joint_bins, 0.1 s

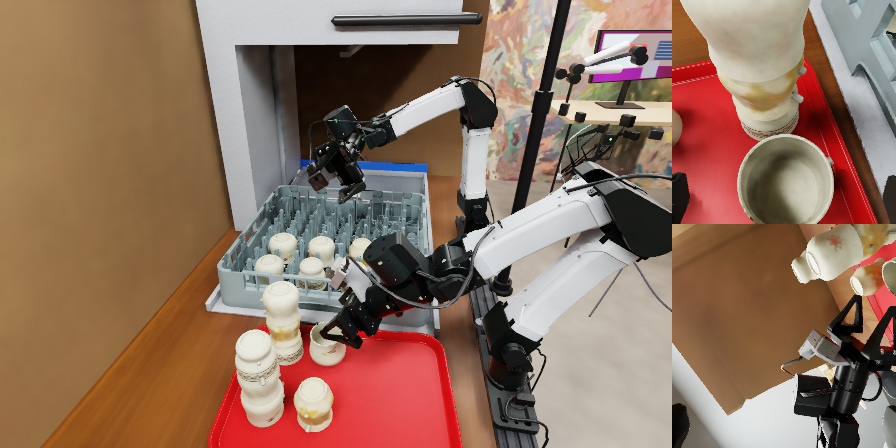R joints 12 96 71 -6 -66 89, 371 -2 283, 12 97 -20, -49 -12 -86, 93. L joints 5 62 24 0 10 10, 317 239 120, 79 -14 -60, -17 -98 -1, 94. Camera 207 764 624, 17 -85 -49, -98 -19 -2

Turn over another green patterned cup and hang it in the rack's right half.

128 128 128 128 128 128 255 128 128 128 128 128 128 254
